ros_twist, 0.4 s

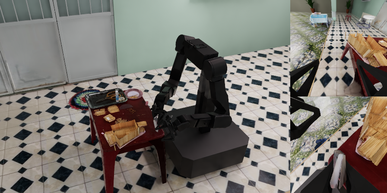R 379 170 79, 44 58 -68, 71 -69 -14, 22. L 422 334 129, 93 -2 -36, -1 -100 3, 99. Camera 910 1424 1223, -28 -78 -56, -94 34 0

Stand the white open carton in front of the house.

right_twist: {linear: {x: -0.004, y: 0.002, z: -0.025}, angular: {x: -0.01, y: 0.00, z: 0.00}}
right_gripper: {position: 0.019}
left_twist: {linear: {x: 0.000, y: 0.000, z: 0.000}, angular: {x: 0.00, y: 0.00, z: 0.00}}
left_gripper: {position: 0.099}
